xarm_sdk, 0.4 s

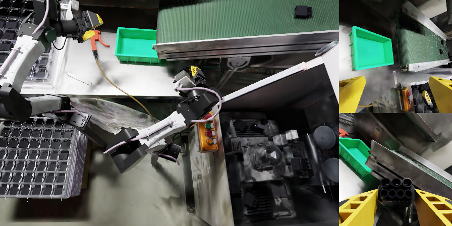R 281 -247 247, 83 54 -12, 47 -57 67, 50. L 326 165 273, 71 -56 -43, 6 -56 83, 94. Camera -161 -247 956, 34 2 -94, 32 -94 10
right.set_servo_cartesian([281.1, -246.9, 247.3, 100.3, -46.8, 115.3])
right.set_gripper_position(449)
left.set_servo_cartesian([325.5, 165.0, 273.2, 117.5, -21.0, 40.9])
left.set_gripper_position(850)

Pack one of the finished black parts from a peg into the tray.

right.set_servo_cartesian([283.7, -195.1, 241.2, 98.7, -40.6, 128.3])
right.set_gripper_position(68)
left.set_servo_cartesian([301.1, 129.8, 270.3, 107.7, -7.8, 38.1])
